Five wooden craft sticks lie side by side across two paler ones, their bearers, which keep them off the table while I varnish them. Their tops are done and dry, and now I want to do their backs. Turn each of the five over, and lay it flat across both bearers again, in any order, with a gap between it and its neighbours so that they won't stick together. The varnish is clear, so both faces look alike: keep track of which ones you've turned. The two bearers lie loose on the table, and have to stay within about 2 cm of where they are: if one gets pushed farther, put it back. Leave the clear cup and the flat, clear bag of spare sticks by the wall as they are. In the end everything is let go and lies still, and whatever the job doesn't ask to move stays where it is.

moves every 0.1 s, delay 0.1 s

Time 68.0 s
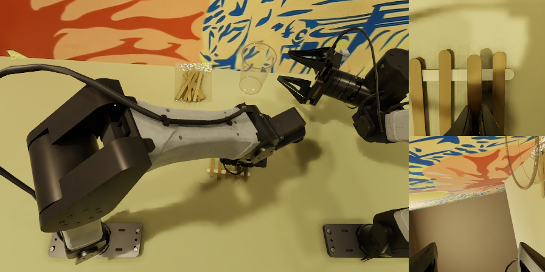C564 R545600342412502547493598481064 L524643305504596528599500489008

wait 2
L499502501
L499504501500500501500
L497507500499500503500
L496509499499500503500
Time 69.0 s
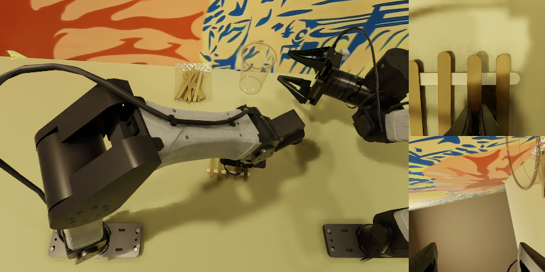C564 R545600343412502547493598481064 L524645306502596528599502489008

L499502499
L499502499
L499502499
L499502499
L499502499
L499502499
L499502499
hold
L500501500500500500510
L500501500500500500510
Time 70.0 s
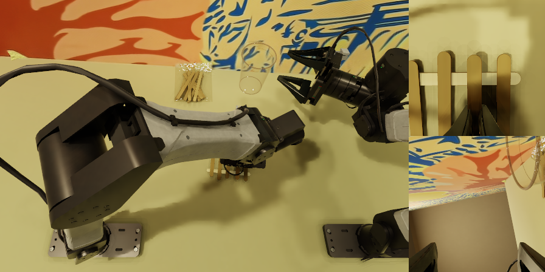C564 R545600343412502547493598481064 L524646306501596529599502489010

L500502499499500500506
L500502498
L500502498
L500502498
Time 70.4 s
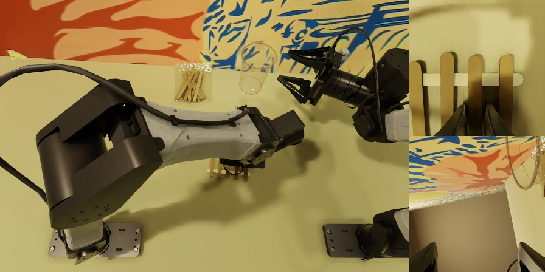C564 R545600343412502547493598481064 L523646306501596529599503489017

L504487500501500496500
L507472501503500492500
R497488500502500499500 L501458510501493481500
R494476500504501498500 L494444519500486471500
R483482494500501493491 L485440526497479460508
R474490488498501489491 L479446527494476455508
R466509481494501480486 L476456523492478453512
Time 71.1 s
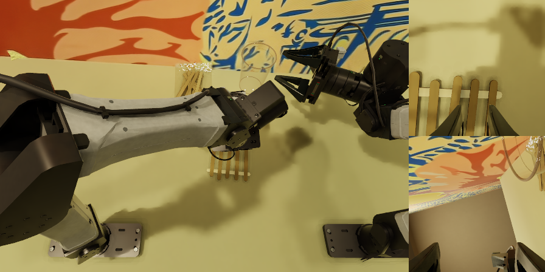C564 R543599342411508545495596474060 L522634313519592533598479501021

R463521478492500473491 L478461521491480452509
R465532474493497465487 L478461520492484451512
R469540474495494461490 L478459520493488450508
R475539472500490458486 L475456519496493451512
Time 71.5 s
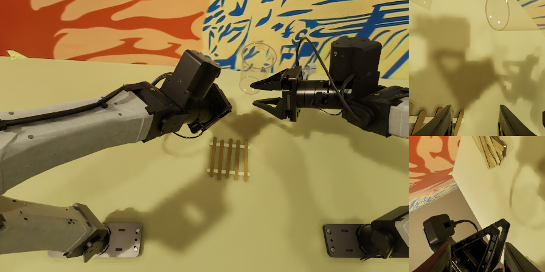C564 R527611328417547529528582450040 L512620328555570545567430527039

R479539470502486456491 L474454517499497452508
R485536469505482455487 L471464515500501456511
R488532471507478455490 L468475513499505460508
R490532476509476457495 L471485507499509469512
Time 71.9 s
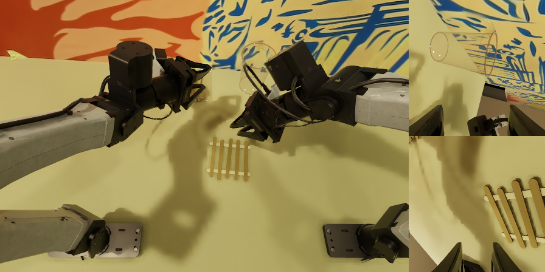C564 R519623314440579509566556451024 L502607340574536557525407525052

R491533480510475459500 L475493500498512476509
R495533487509478466500 L486493493498512484500
R497532493508481472500 L493495490498511490500
R502524500507488481500 L503497486499510495500
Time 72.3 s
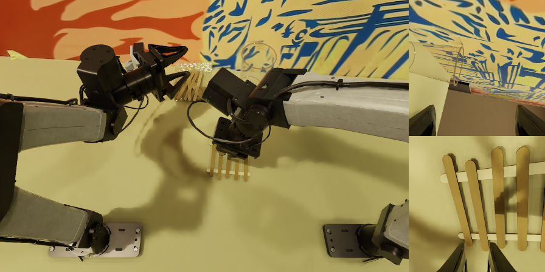C564 R513636302481598498595518476020 L491603348582509557497402520064

R505518503506492487500 L507497486500508497500
R510513502504496491500 L506497488501506499500
R513512500503497493500 L505497490501505499500
R512510499502498494500 L503496491501504499500
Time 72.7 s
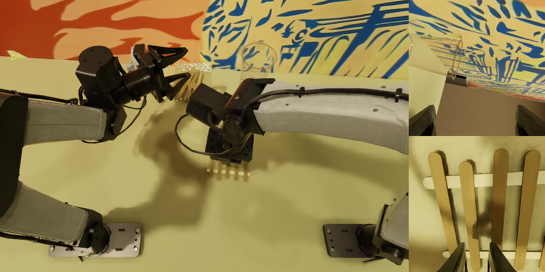C564 R513641301492600499598507483020 L492603347584507554495402521064

R512509497501498494500 L503496491501504499500
R512509497501498494500 L503496491501504499500
R512509496501498494500 L503496491502504499500
R512509497501498494500 L503496491502504499500
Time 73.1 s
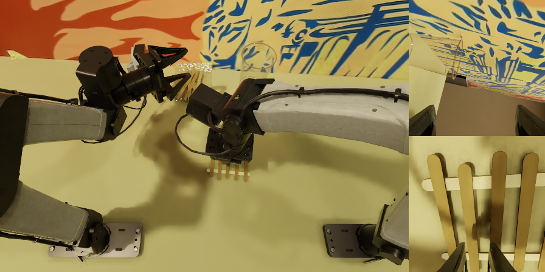C564 R513641302493600500598507483020 L492603346584507554494402521064

R512509496501498494500 L503496492501504500500
R512509496501498494500 L503497493501503500500
R512509496501498494500 L502497493501503500500
R512509497501498494500 L502495494502503500500
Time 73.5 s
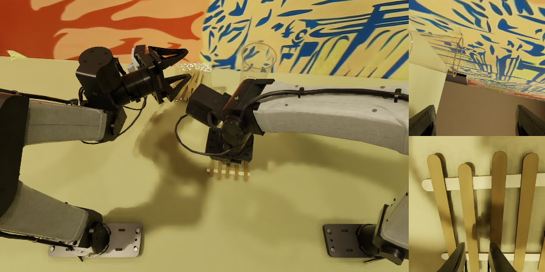C564 R513641301493600500598507483020 L492603346585507553495403522064

R512509497501498494500 L502495494502503500500
R509507498500498496500 L502495494502503500500
R509507498500498496500 L502495494502503500500
R509507497500498496500 L502495494502502500500
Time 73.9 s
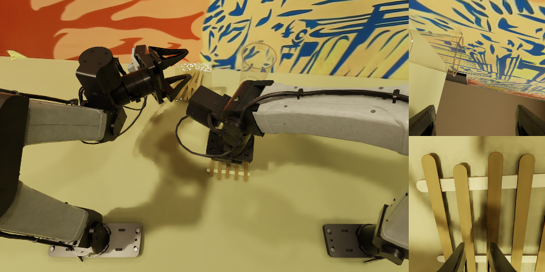C564 R514642301494600501599506484020 L492603346585507552495403522064

R509507497500499496500 L501496495
R508506497500499496500 L501496495
R508506498500499496500 L501495495
R507506498500499497500 L501495496
R507506498500499497500 L501495496
R508506498500499496500 L501495496
R508506498500499496500 L501495496
R507506498500499497500 L501495496
R507505498500499497500 L501495496
R508505498500499497500 L501495496
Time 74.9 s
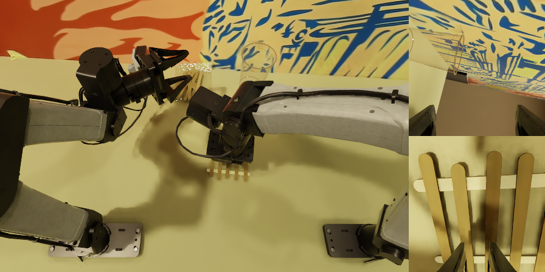C564 R514642301495600501599505484020 L492603345585507552495403522064

R508505498500499497500 L501495497
R508505498500499497500 L500497499
R508505498500499497500
R507505498500499497500
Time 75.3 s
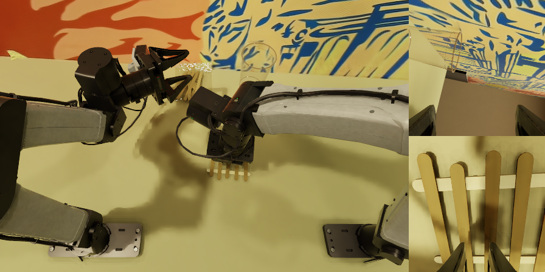C564 R514643301495600500599505484020 L493602344586506551495402521064

R506503499501499497500
R503502500
R503502500
R502502499
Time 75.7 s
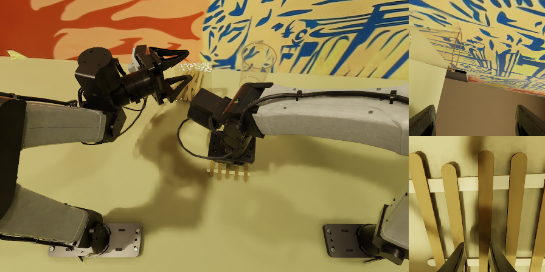C564 R515643301496600500599504485020 L493602344586506551495402521064

R502502499
R502501499
R502502499
R502504499
R503506498499499498500
R504510497498499496500
R504512497498500496500
R504512498498500496500
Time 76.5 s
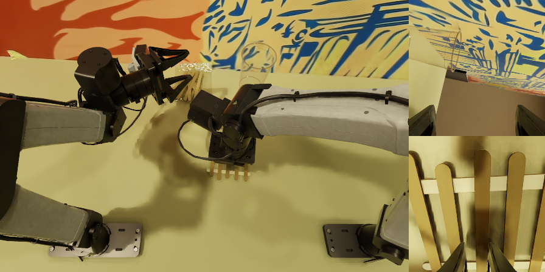C564 R516644301498600500599502485020 L493602344586506551495402520064

R503510498499500497500
R502507499
R502507499
R503507498
R503507498
R503507498
R503507498
R503507498
R503507498
R503507498499500497488
